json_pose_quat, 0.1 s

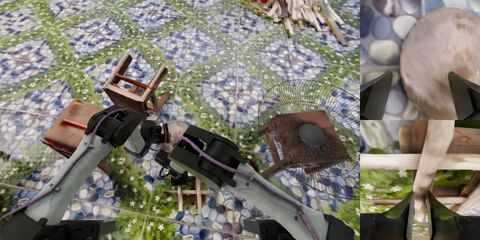R 168 0 53, 0 0 -100, 7 -100 0, 18. L 426 96 37, 69 -32 -65, -16 -94 29, 86. Camera 67 1 875, 47 0 -88, 0 -100 0
{"right": {"position": [0.168, 0.000, 0.053], "rotation": [0.002, -0.999, -0.033, -0.001], "gripper": 0.018}, "left": {"position": [0.426, 0.096, 0.037], "rotation": [0.167, 0.907, -0.015, 0.385], "gripper": 0.086}}

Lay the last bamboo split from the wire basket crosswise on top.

{"right": {"rotation": [0.001, -0.999, -0.033, 0.000], "gripper": 0.000}, "left": {"gripper": 0.087}}
